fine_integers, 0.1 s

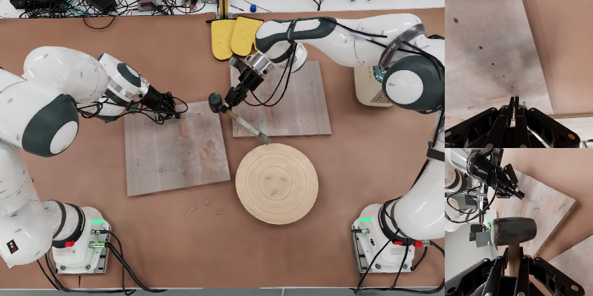R 399 10 127, -57 65 -51, 38 -34 -86, 25. L 422 203 42, -14 -58 -80, 97 -24 0, 6. Camera -97 -4 1034, 36 3 -93, -1 -100 -3
39860,963,12688,-19647,-8123,3890,2461,42155,20322,4171,20940,16367,-6939,605

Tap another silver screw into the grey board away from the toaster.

39861,963,12687,-19638,-8137,3881,41,42531,20132,4303,20926,16320,-6933,0
